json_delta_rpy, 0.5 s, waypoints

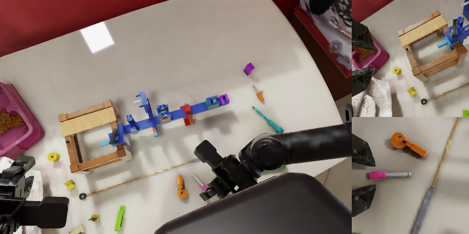R 108 -68 29, -10 24 -96, 36 -89 -26, 34. L 309 355 297, 42 5 -91, -81 46 -35, 32. Camera 168 29 942, 23 -8 -97, -33 -94 0

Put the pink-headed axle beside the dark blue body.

{"right": {"position": {"x": -2.9, "y": 3.5, "z": -12.3}, "rotation": {"roll": -0.5, "pitch": 0.2, "yaw": -0.5}, "grip": 0.00}, "left": {"position": {"x": 0.0, "y": 0.1, "z": 0.3}}}
